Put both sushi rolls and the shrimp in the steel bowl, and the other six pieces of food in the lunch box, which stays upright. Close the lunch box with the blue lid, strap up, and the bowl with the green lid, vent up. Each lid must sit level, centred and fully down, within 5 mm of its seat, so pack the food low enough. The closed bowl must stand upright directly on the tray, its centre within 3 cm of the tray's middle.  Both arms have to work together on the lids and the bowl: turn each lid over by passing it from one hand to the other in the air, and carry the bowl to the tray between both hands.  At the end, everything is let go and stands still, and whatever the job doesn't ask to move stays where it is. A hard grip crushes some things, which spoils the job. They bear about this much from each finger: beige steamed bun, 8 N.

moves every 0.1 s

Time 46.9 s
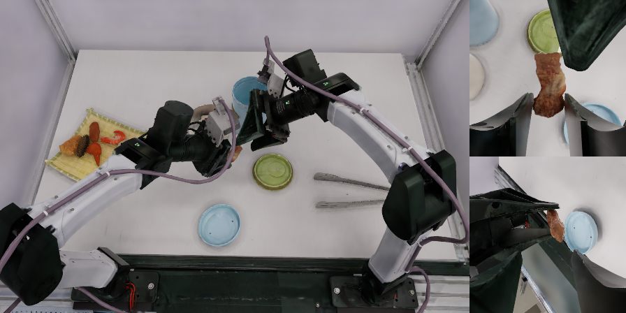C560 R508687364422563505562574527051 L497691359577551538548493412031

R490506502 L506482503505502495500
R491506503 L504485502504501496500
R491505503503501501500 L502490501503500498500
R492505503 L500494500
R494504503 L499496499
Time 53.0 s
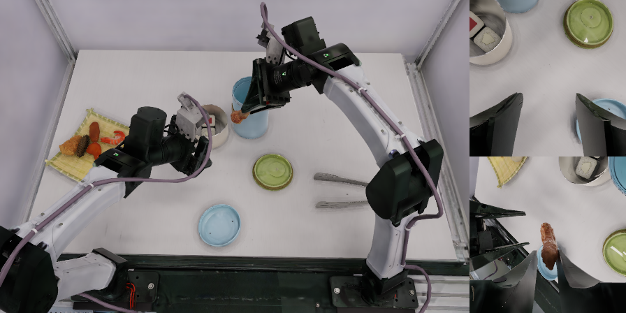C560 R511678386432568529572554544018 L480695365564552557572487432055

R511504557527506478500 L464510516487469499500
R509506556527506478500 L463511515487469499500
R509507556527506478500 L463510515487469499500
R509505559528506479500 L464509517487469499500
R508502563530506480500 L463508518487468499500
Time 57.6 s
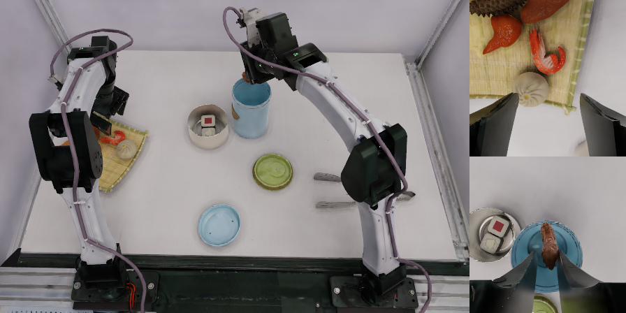C560 R515683419463562569586496551018 L416710397460591512532502595064

R500498500
R500497500
R500497500
R500498500
R500498501
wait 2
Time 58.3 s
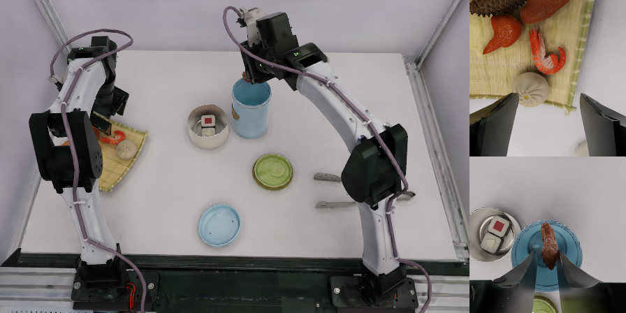C560 R515682419463562569586496551018 L416710396460591512532502595064

hold
hold
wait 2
R499503499497500499500 L501507501500501497500
R499505498495500498500 L500512501499501495500
R499516498490500495500 L499526501497501491500
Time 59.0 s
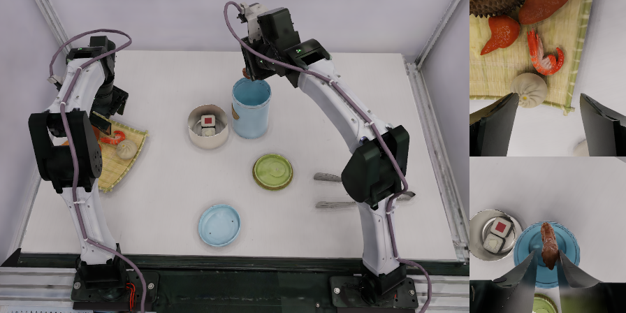C560 R515679419462561569586496550018 L415711397461591512532501595064

R499536498484500491500 L499538499495501487500
R499564498479500488500 L501544498495502487500
R501572495479500488500 L504534496496502491500
R503576491479500488500 L507529497498503493500
R503558492484500491500 L508519499500503495500
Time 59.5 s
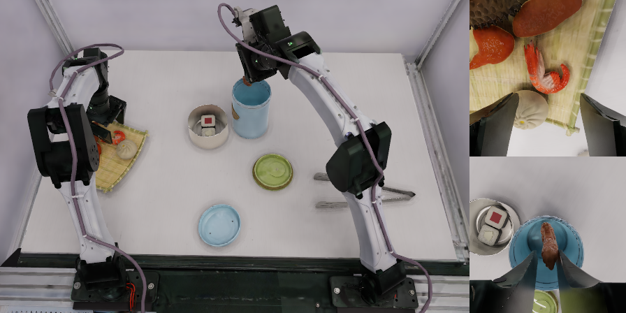C560 R515685420467571562586496551018 L413722397471595507531502595064

R500549496487500493500 L506518499500502497500
R499546498489500494500 L506518497499502498500
R499546498489500494500 L504518497
R500547497489500494500 L504517496498502498500
R500541497490500495500 L505513495498502498500
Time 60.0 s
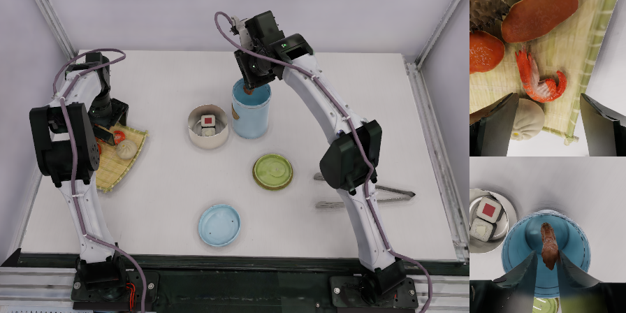C560 R515694419470577556586496551018 L414727398472596509532500595064

R500538497491500495500 L504511495498502498500
R500535497492500496500 L504510494
R499535498492500496500 L504510494
R499537498492500496500 L504510493
R500538498492500496500 L504510493497501499500
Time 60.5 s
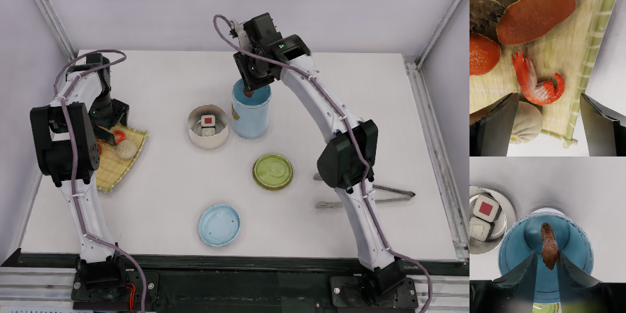C560 R515697419471579554586496551018 L414727398473596510532500595064

R500538497492500496500 L504509493497501499500
R500536496493500496500 L504509493497501499500
R500535496493500496500 L504508493
R500535497493500496500 L503506494
R500532497494500497500 L503504496
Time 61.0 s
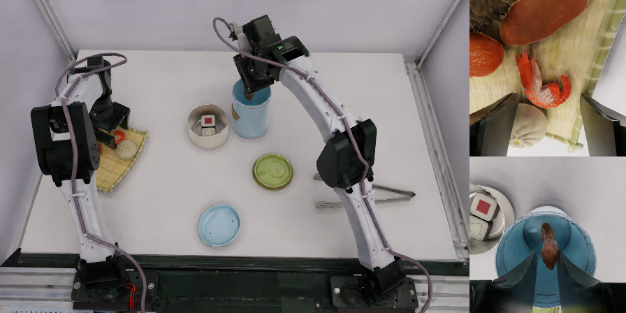C560 R515698419472580553586496551018 L414729397473596507532502595064

R499531498494500497500 L502501499
R500531498494500497514 L502501499500501500494
R499526498495500497509 L501501499500501500494
R500521498496500498507 L500501499500500500487
R499514498497500498500 L499500497499500500487
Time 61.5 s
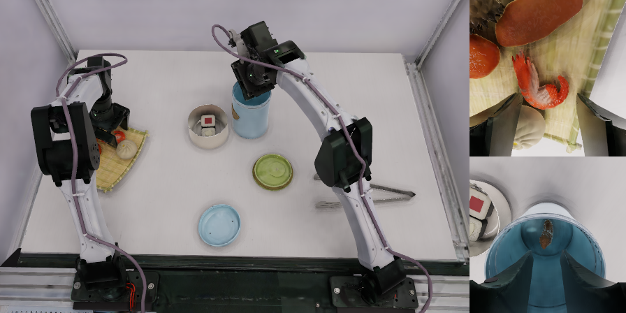C560 R515705419473582550586496552028 L414730398474596509532500595056

R499506499 L499500496499500500487
L500500496499500500487
R499495500 L500500497499500500487
R500490500 L500499497499500500487
R500491500 L500499497499500500494
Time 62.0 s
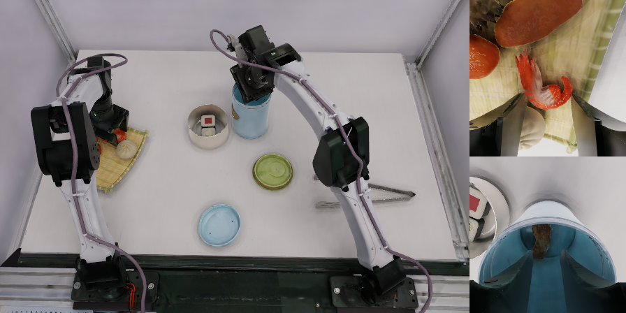C560 R515708418474584548585497552027 L414730398474596509533500595046

R500492500 L500499497499500500494
R500493500 L500499497499500500494
R501497498 L500499498499500500504
R501499498
R501499499
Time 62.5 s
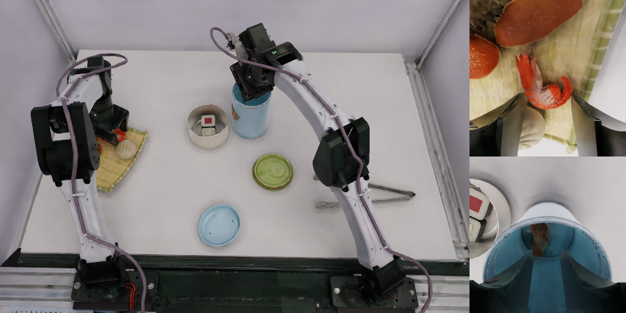C560 R515707419474583549585497552027 L414730398474596509533500595046

R501499499
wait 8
R501494499501500501500 L500496499
R501488499502500502500 L500492499
R500474500505500504500 L501479499
R499459502509500506500 L501467501
R499447503513500507500 L507454506503504500500
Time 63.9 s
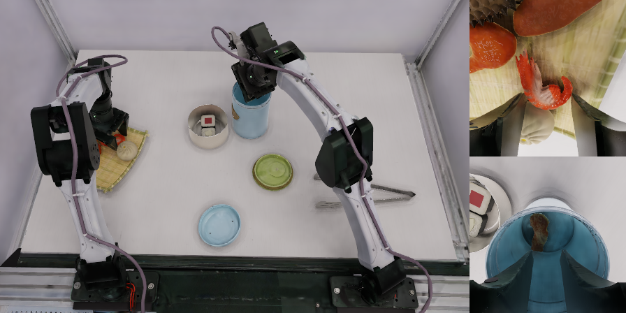C560 R516703417473583549586497552027 L415728393475597502533507594046

R499442504515500509500 L512445515507507500500
R498448506516500509500 L525447517509514500500
R497457507517500510500 L538452517510520499500
R496472508514500508500 L547458516510524498500
R496481509512500507500 L550463518510526497500
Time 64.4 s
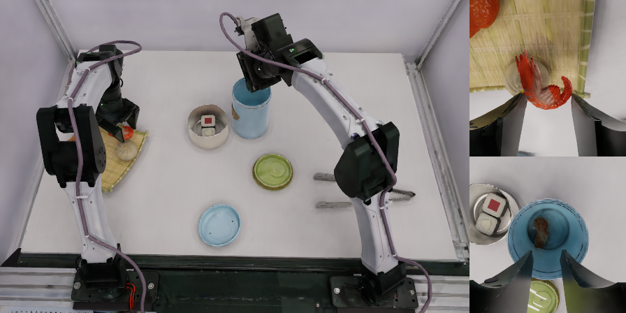C560 R517688415467573560586496551027 L425718394476597505551508586046

R494485512510500506500 L536468519511519497500
R494490511508500504500 L535469520512519497500
R495491510506500503500 L538468520512520497500
R496490508505500503500 L532468520512516497500
R497491507504500503500 L539466522513519496500
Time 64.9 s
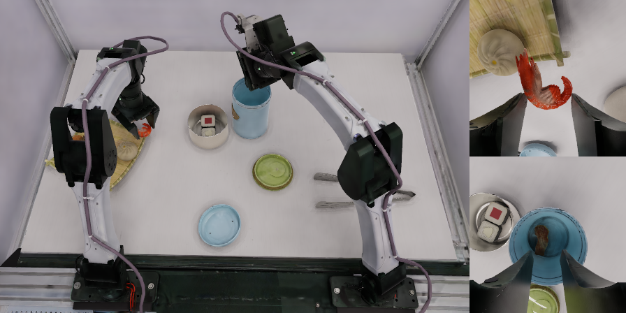C560 R516687417465569563586496551027 L436715394480597510568507573046

R497491506504500502500 L543467521512521495500
R498492505503500502500 L534470520512517496500
R499494504 L540473520511519495500
R499495503 L543477519510521495500
R500496502 L535479519510516495500
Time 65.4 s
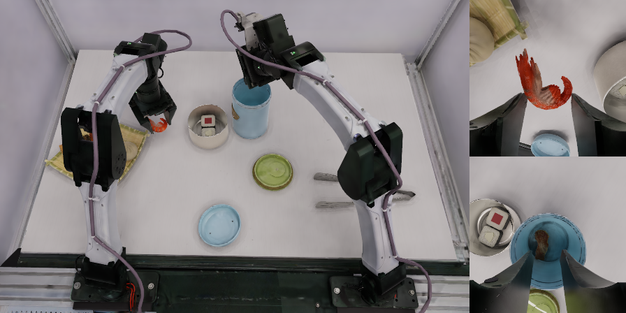C560 R515686418465567565586496551027 L449709395486598517584503553046

R500496501 L541484519510519495500
R500496501 L545491518508521495500
R499496501 L536492519508517495500
R499497501 L543493520508519495500
R499498500 L546494519507521495500
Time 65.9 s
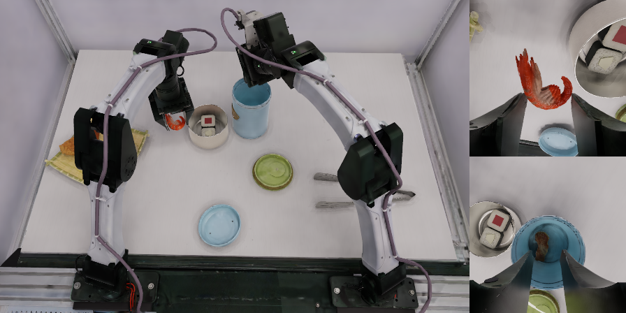C560 R515685418464566566586496551027 L461708396492597521594500533046

L538493520507517495500
R500502499 L541494519507518494500
R500502499 L538495515506517494500
R500502499 L537494516507516495500
R500502499 L531494516507512495500
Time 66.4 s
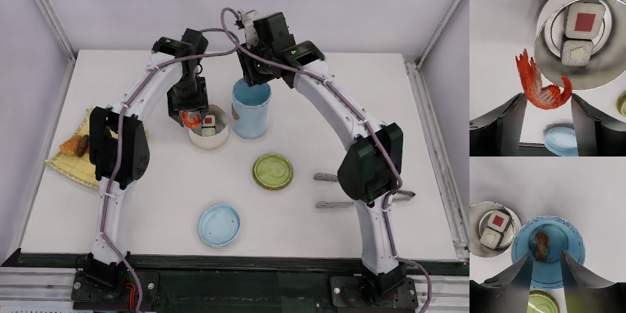C560 R515684418464566566586496551027 L471708398498597523599498515046

R500502499 L529496515507511495500
R500502499 L525497515506509495500
R500502499 L524498517507508495500
R500502499 L524498517507508494500
R500502499 L524498516507507494500
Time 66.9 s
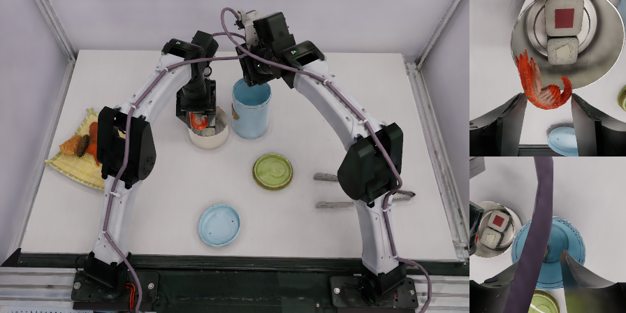C560 R515684418464566566586496551027 L476710397501598522600498504046

R500502499 L522495517507505494500
R500502499 L521497519508504494500
R500502500 L520499519508504494500
L519500518508504494500
L518500518508503494500
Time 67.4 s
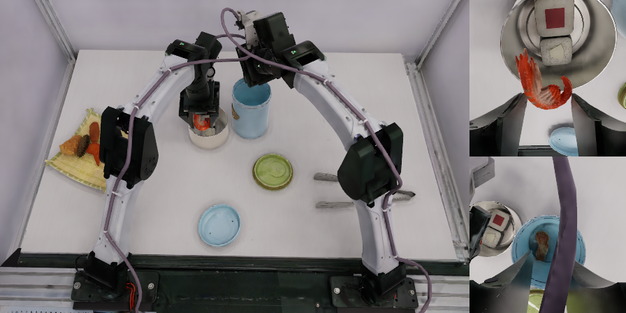C560 R515685418464566566586496551027 L478711398502598522600498500046

L517500518507502494500
L516500517507501494500
L515500516506501494500
L515500516506501495500
L515500516506501495500
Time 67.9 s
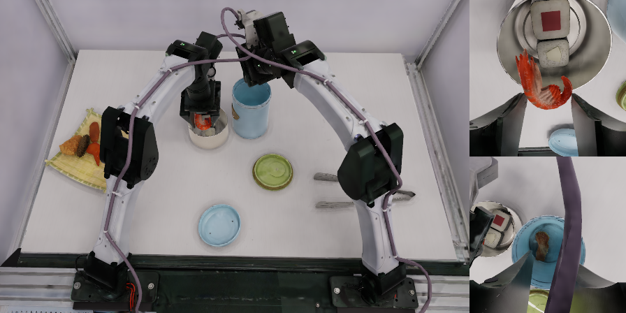C560 R515684418464566566586496551027 L479711398503597523600497499046

R500502500 L514499516506501495500
R500502500 L512496514506501495500
R500502500 L509492512506500496500
R500502500 L505491509505500497500
R500502500 L502493505503500499500
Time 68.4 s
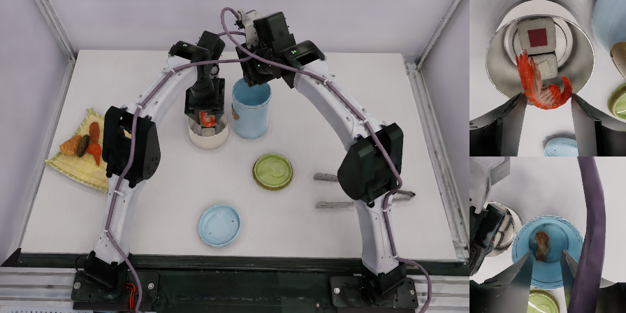C560 R515684418464566566586496551027 L482712402508596527600493498046

R500502500 L500495501
R500502500 L499497499
R500502500 L499498498
R500502500 L498499498
R500502500 L499499498
R500502500 L498499498
R500502500 L498499498
L498499498
L498499498
R500502500 L499499498
R500502500 L499499498
R500502500 L499499498
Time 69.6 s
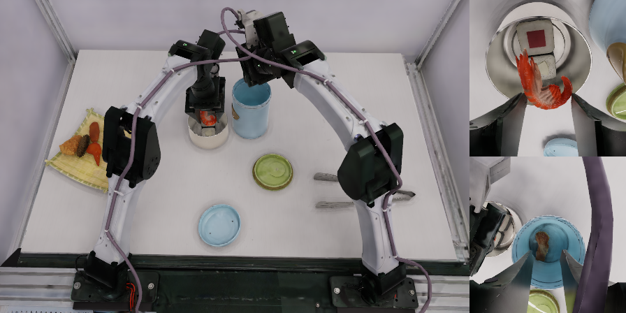C560 R515684418464566566586496551027 L482711402508596528600492498046

hold
R500502500
hold
L500504499
L500509500
L500519499
L500528500
L500528501
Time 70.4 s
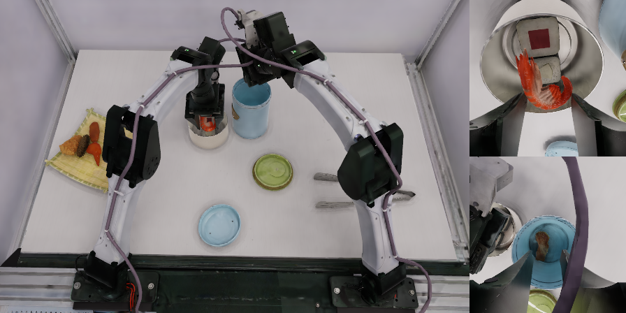C560 R515684418464566566586496551027 L482716401507597524600494498046

L502521505504500498500
L504511508505500497500
L504504509505500497500
L504499508505500498500
L502498506504500498500
